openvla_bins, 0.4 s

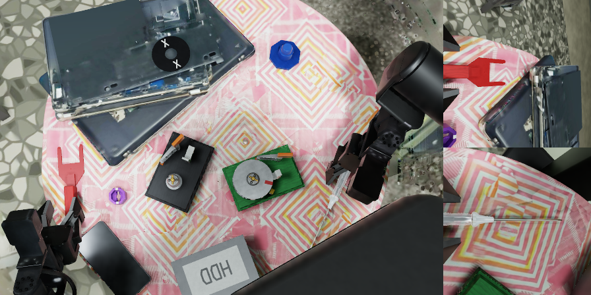R 246 72 891, -20 55 81, -89 -45 9, 41. L -308 116 844, -10 -59 80, 99 -13 2, 43. Camera 910, 0 -21 -98

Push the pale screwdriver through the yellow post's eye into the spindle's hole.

128 129 129 129 128 128 11 128 128 128 128 128 128 106
